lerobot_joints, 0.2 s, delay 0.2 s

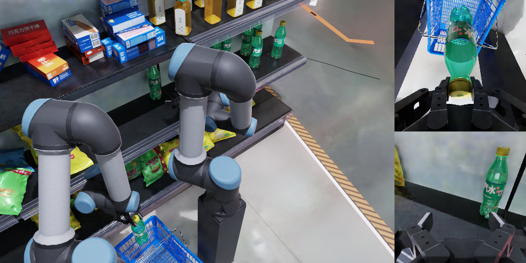R joints -238 -81 147 -171 -23 -75, 489 -349 798, 83 41 -38, 44 -90 1, 85. L joints -225 -52 144 -166 -124 -62, 198 49 522, -56 -22 -80, 37 -93 0, 29. Camera -455 218 1801, 53 -40 -75, -60 -80 0
{"right_j1.pos": -237.7, "right_j2.pos": -80.5, "right_j3.pos": 147.5, "right_j4.pos": -171.2, "right_j5.pos": -23.0, "right_j6.pos": -74.9, "right_grip.pos": 100, "left_j1.pos": -224.9, "left_j2.pos": -51.6, "left_j3.pos": 144.1, "left_j4.pos": -165.9, "left_j5.pos": -123.6, "left_j6.pos": -61.8, "left_grip.pos": 34}

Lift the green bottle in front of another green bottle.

{"right_j1.pos": -242.9, "right_j2.pos": -67.3, "right_j3.pos": 139.4, "right_j4.pos": -204.2, "right_j5.pos": -30.9, "right_j6.pos": -43.4, "right_grip.pos": 100, "left_j1.pos": -230.3, "left_j2.pos": -41.8, "left_j3.pos": 139.4, "left_j4.pos": -166.3, "left_j5.pos": -120.8, "left_j6.pos": -52.7, "left_grip.pos": 0}
